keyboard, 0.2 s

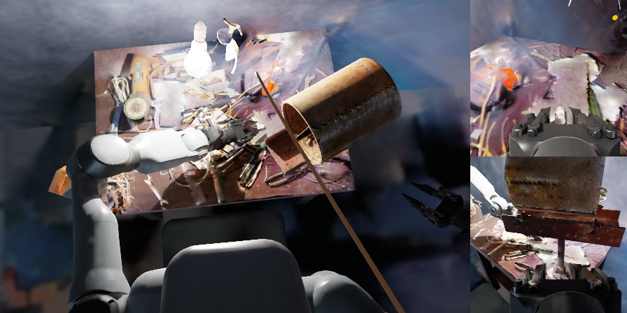R 453 1003 158, -62 53 58, 68 0 73, 39. L 79 1301 431, 74 53 42, 50 -1 -87, 31. Camera 1339, 0 97 24, 100 0 0

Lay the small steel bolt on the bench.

L> a13 r29 s24
